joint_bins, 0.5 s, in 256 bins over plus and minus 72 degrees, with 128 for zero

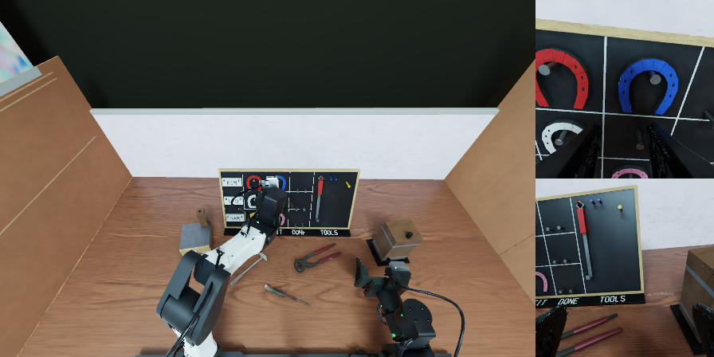R joints 4 2 0 -3 0 6, 244 -239 188, 100 5 -9, 4 -99 -10, 94. L joints -29 101 66 11 -25 -16, 482 72 227, 93 -1 -36, 2 -100 8, 32. Camera -44 65 849, 69 3 -72, 2 -100 -2

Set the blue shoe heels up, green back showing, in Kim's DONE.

128 128 128 128 128 128 255 128 128 128 128 128 128 88
